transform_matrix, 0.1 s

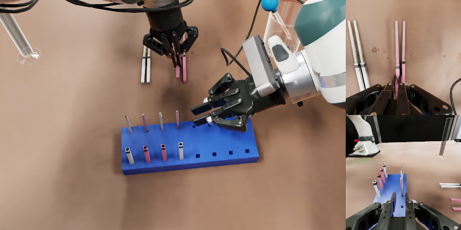R 393 -8 74, -16 89 -43, 99 15 -5, 22. L 574 47 30, -16 -18 -97, 5 -98 17, 6. Camera 6 0 706, 52 6 -85, 5 -100 -5
right matrix: -0.022 0.987 -0.157 0.393 0.428 0.151 0.891 -0.008 0.904 -0.047 -0.426 0.074; gripper: 0.022
left matrix: 0.987 0.048 -0.156 0.574 0.020 -0.983 -0.180 0.047 -0.162 0.175 -0.971 0.030; gripper: 0.006

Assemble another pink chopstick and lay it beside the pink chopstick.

right matrix: -0.033 0.989 -0.141 0.393 0.402 0.143 0.905 -0.005 0.915 -0.027 -0.402 0.074
left matrix: 0.987 0.048 -0.156 0.574 0.019 -0.983 -0.183 0.046 -0.162 0.177 -0.971 0.027; gripper: 0.000
